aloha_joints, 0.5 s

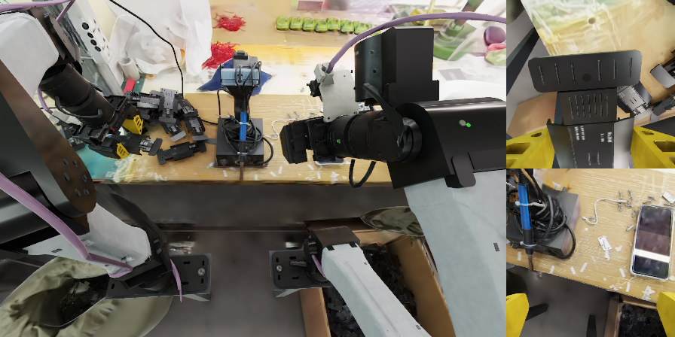R joints 4 40 57 -67 -5 -7, 185 -142 944, 63 14 -77, 22 -98 1, 89. L joints 21 88 74 -77 12 -49, 251 232 856, 6 -21 -98, 94 -32 12, 49. Camera -78 -5 1272, 52 -5 -85, -5 -100 3
[0.375, 1.531, 1.287, -1.349, 0.216, -0.851, 0.52, 0.077, 0.695, 0.994, -1.174, -0.083, -0.114, 0.95]

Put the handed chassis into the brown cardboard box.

[0.109, 1.735, 1.511, -1.559, 0.285, -0.939, 0.08, 0.419, 0.612, 0.663, -0.618, -0.372, -0.215, 0.96]
